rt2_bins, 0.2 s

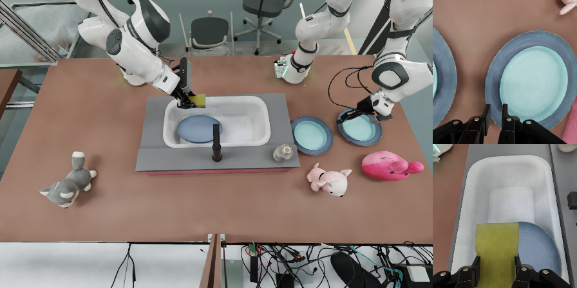R 400 -86 315, -6 48 -87, 100 5 -4, 44. L 403 675 117, 10 -33 -94, 29 -89 35, 20. Camera 826 24 937, -34 -2 -94, 0 100 -2

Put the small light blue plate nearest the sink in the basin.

0 128 128 128 128 128 128 242 130 123 112 128 128 128 200
